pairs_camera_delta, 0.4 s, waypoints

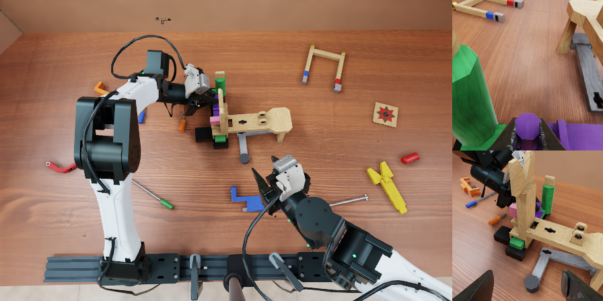R 87 36 618, -48 -66 57, 86 -48 16, 51. L -30 -151 813, 93 5 36, 9 93 -35, 15. Camera 787, 0 -31 -95

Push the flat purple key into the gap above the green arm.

R: position x=+0 y=+0 z=+0 rotation rx=+0.0 ry=-0.1 rz=+0.0 grip=+1 | L: position x=+0 y=+6 z=-3 rotation rx=+1.5 ry=-0.2 rz=+0.4 grip=-15
